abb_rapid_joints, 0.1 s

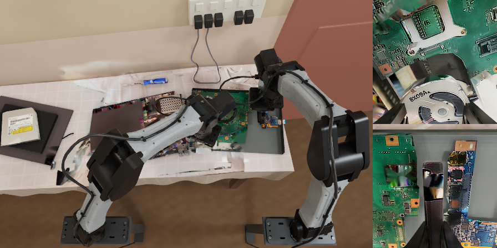R joints 13 117 89 -57 1 16, 392 -218 51, 7 1 -100, -4 -100 -1, 13. L joints -50 126 101 -62 -2 -26, 287 -21 48, 7 -3 -100, -41 -91 0, 47. Camera 12 7 889, 36 3 -93, 0 -100 -3
T_ROB_R: MoveAbsJ [13.4,117.4,88.6,-57.1,0.5,15.9], vmax, fine, tool0;
T_ROB_R: g_MoveTo 12.7;
T_ROB_L: MoveAbsJ [-49.9,125.7,101.1,-61.5,-2.1,-25.6], vmax, fine, tool0;
T_ROB_L: g_MoveTo 46.6;

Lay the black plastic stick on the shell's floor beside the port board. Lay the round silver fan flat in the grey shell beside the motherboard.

T_ROB_R: MoveAbsJ [13.4,117.6,86.2,-54.0,0.4,16.0], vmax, fine, tool0;
T_ROB_R: g_MoveTo 0.0;
T_ROB_L: MoveAbsJ [-49.9,126.0,99.4,-59.4,-2.2,-25.6], vmax, fine, tool0;
T_ROB_L: g_MoveTo 2.4;
